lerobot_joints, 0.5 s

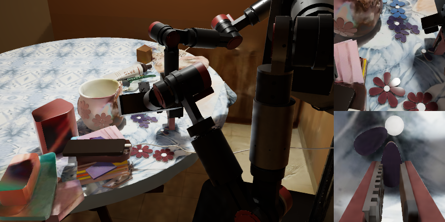R joints 145 -112 -132 -51 25 105 20, 335 3 24, 0 1 -100, 47 -88 -1, 10. L joints -86 -81 116 -143 -31 83 18, 366 170 187, 41 -71 -57, -86 -50 0, 70. Camera 80 914 666, 24 -81 -53, -96 -28 -1
{"right_j1.pos": 145.4, "right_j2.pos": -112.0, "right_j3.pos": -132.4, "right_j4.pos": -51.3, "right_j5.pos": 24.8, "right_j6.pos": 104.6, "right_j7.pos": 20.2, "right_grip.pos": 14, "left_j1.pos": -86.2, "left_j2.pos": -80.5, "left_j3.pos": 115.8, "left_j4.pos": -143.2, "left_j5.pos": -31.4, "left_j6.pos": 83.5, "left_j7.pos": 18.4, "left_grip.pos": 100}

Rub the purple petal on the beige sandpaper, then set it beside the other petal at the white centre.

{"right_j1.pos": 145.2, "right_j2.pos": -112.1, "right_j3.pos": -132.6, "right_j4.pos": -50.3, "right_j5.pos": 24.9, "right_j6.pos": 103.6, "right_j7.pos": 19.9, "right_grip.pos": 0, "left_j1.pos": -86.2, "left_j2.pos": -80.5, "left_j3.pos": 115.8, "left_j4.pos": -143.2, "left_j5.pos": -31.4, "left_j6.pos": 83.5, "left_j7.pos": 18.4, "left_grip.pos": 100}
